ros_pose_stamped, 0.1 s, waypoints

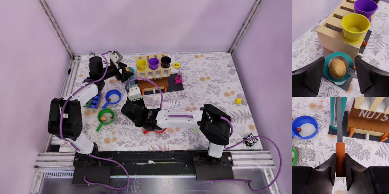R 267 81 165, 91 19 -36, 25 -96 11, 18. L 434 126 220, 57 -80 -18, -82 -58 0, 61. Camera -180 15 967, 50 2 -86, 0 -100 -2
right_pose: {position: {x: 0.2674, y: 0.0809, z: 0.1648}, orientation: {x: -0.812, y: -0.136, z: -0.567, w: 0.025}}
right_gripper: {position: 0.0175}
left_pose: {position: {x: 0.4338, y: 0.1260, z: 0.2195}, orientation: {x: 0.684, y: -0.353, z: 0.567, w: 0.294}}
left_gripper: {position: 0.0609}

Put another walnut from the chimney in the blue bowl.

right_pose: {position: {x: 0.2679, y: 0.0803, z: 0.1649}, orientation: {x: -0.811, y: -0.133, z: -0.569, w: 0.024}}
right_gripper: {position: 0.0000}
left_pose: {position: {x: 0.4298, y: 0.1307, z: 0.2200}, orientation: {x: 0.689, y: -0.348, z: 0.564, w: 0.293}}
left_gripper: {position: 0.0600}
